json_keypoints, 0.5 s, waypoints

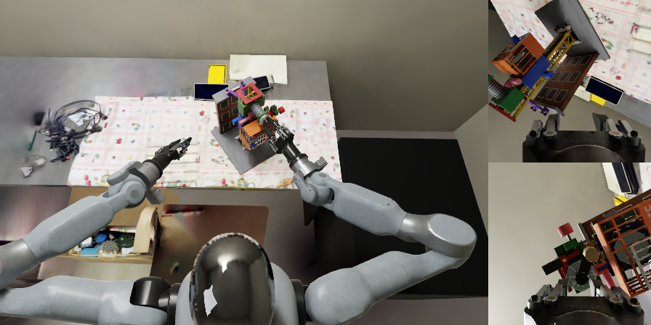R 575 -108 321, 86 52 -2, -25 39 -88, 32. L 520 177 304, 80 -40 -45, 14 85 -51, 50. Camera -1 -19 1221, 43 -1 -90, -2 -100 0
{"right": {"points": [472.3, -170.1, 323.2, 581.7, -118.4, 344.0, 568.4, -98.0, 297.8]}, "left": {"points": [424.4, 225.4, 357.8, 524.8, 207.1, 285.8, 515.3, 147.7, 321.5]}}

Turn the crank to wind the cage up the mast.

{"right": {"points": [450.4, -184.1, 323.4, 560.0, -132.8, 345.1, 546.4, -111.7, 297.4]}, "left": {"points": [424.5, 225.7, 357.7, 525.0, 207.3, 285.7, 515.4, 148.0, 321.5]}}
